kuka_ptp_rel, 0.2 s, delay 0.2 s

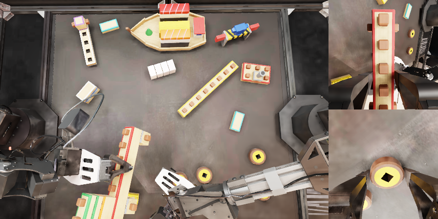R joints 23 33 -4 -1 62 -31, -175 -32 15, 0 -1 -100, 59 81 -1, 51. L joints -24 -22 36 25 41 -126, -97 116 215, -3 -66 -75, 0 -75 66, 31. Camera -29 15 697, 13 0 -99, -1 -100 0

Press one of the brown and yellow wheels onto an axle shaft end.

R: PTP_REL {A1 -0.56, A2 -5.32, A3 3.22, A4 -1.01, A5 -2.22, A6 2.11}
R: GRIP(10.4)
L: GRIP(0.0)
